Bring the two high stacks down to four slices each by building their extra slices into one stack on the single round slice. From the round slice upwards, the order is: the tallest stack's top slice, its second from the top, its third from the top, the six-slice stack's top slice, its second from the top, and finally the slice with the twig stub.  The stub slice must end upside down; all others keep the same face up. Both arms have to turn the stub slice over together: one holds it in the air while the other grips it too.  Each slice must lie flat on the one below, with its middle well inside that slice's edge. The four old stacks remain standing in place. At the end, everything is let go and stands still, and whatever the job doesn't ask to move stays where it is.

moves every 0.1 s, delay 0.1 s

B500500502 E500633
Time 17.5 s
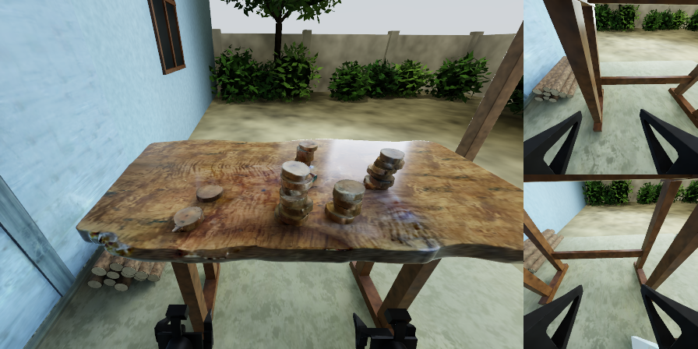C531 R575657327500536593600501500089e568647168 L454658330502535594600498499089e459648170 E500534

E500634
E500592
E500521
hold
hold
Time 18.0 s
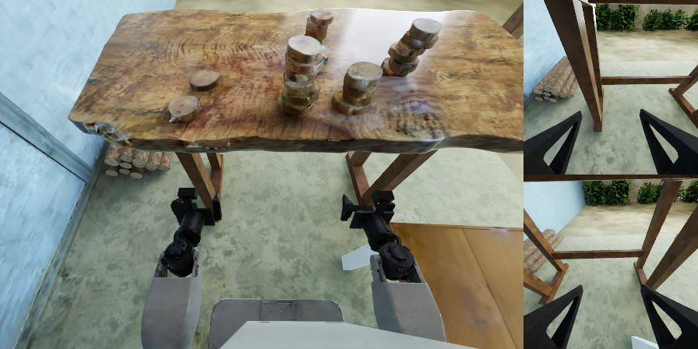C559 R576651321500536593600501500089e568641162 L455652324502535594600498499089e460642164 E500558

R499494492495500500500 L500494492496500500500
R500488484490500500500 L500489484491500500500
R500478476486500499500 L500479475486500501500
R501476471483500499500 L500477470483500501500
R501471472482500499500e557497503 L499471470483500501500
R502470473482501498500e664478530 L499474467482500502500e365479512
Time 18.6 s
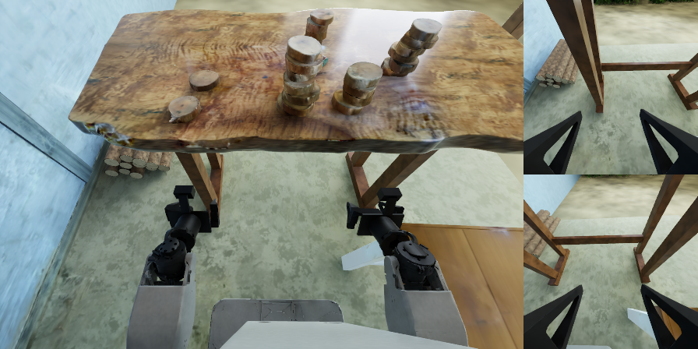C559 R575644311500555583600502499089e571641161 L455645313501556583600498499089e457641163 E500558

R501480480485499497500e663475532 L500480484491501501500
R499469473480497497500e672467549 L501477480486502502500e330466536
R499457465476497496500e668451557 L504467471479502502500e325448549
R499444462478495496500e651438550 L505451467480502503500e342437549
R499450463478496494500e626434543 L504458467481503503500e352423544
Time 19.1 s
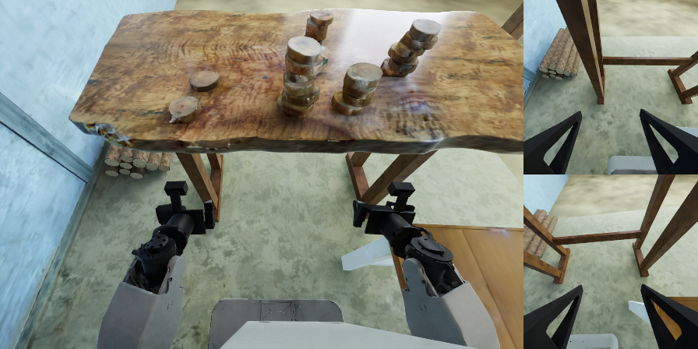C559 R576636309501560580600505495089e595638165 L454637309500562579600497502089e436638165 E500558

R499444462482494494500e609431534 L505452463481504504500e386430534
R498459466482495493500e584437527 L504468465482503505500e396426528
R500454472487494495500e569439522 L506461469485503505500e429440523
R499465480489496495500e545448515 L504472475488503504500e440441518
R501458489496496497500e530454511 L506463484492503503500e470455512
